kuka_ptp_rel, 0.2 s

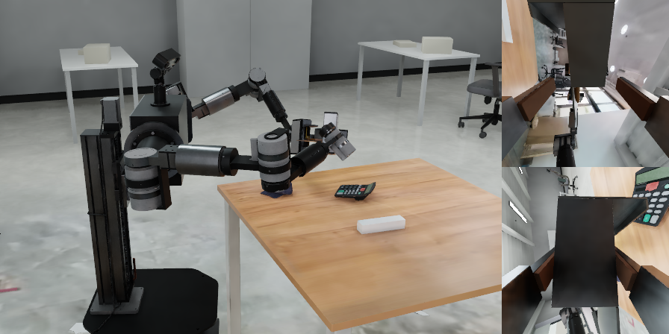R joints 4 70 5 -71 132 36 45, 696 -32 279, 24 91 -34, -8 -33 -94, 52. L joints -22 71 51 -93 83 60 66, 641 45 254, 31 -90 29, 8 33 94, 74. Torso joints 424. Base. Head -14 36. Camera 336 -1923 851, 3 94 -34, 100 -3 0

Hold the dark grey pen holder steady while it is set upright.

R: PTP_REL {A1 0.00, A2 0.01, A3 0.00, A4 0.00, A5 0.00, A6 0.00, A7 0.05}
R: GRIP(10.9)
L: PTP_REL {A1 -0.02, A2 0.38, A3 -0.10, A4 0.68, A5 -0.13, A6 -0.16, A7 -0.45}
